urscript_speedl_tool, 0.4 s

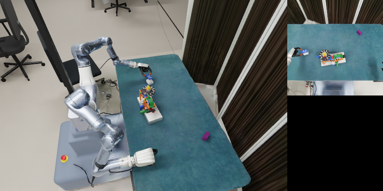R 36 981 409, 27 75 60, 87 -46 18, 44, tips -24 93 113, -39 129 134, -34 77 77, -48 82 64, -65 80 58. L 28 1060 1188, 40 52 -76, 88 1 47, 33, tips -5 98 117, 12 123 147, 13 82 72, 32 78 72, 49 80 66. Camera 1142, -1 75 67, 100 1 0

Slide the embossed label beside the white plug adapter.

speedl(in_tool([0.000, 0.000, 0.000, 0.00, 0.00, 0.00]), a=5) # right
rq_move(134) # right
set_thumb([0.000, 0.000, 0.000]) # right
set_index([0.000, 0.000, 0.000]) # right
set_middle([0.000, 0.000, 0.000]) # right
set_ring([0.000, 0.000, 0.000]) # right
set_little([0.000, 0.000, 0.000]) # right
speedl(in_tool([0.057, 0.032, 0.010, -0.03, 0.13, 0.00]), a=5) # left
rq_move(189) # left
set_thumb([0.000, 0.000, 0.000]) # left
set_index([0.000, 0.000, 0.000]) # left
set_middle([0.000, 0.000, 0.000]) # left
set_ring([0.000, 0.000, 0.000]) # left
set_little([0.000, 0.000, 0.000]) # left
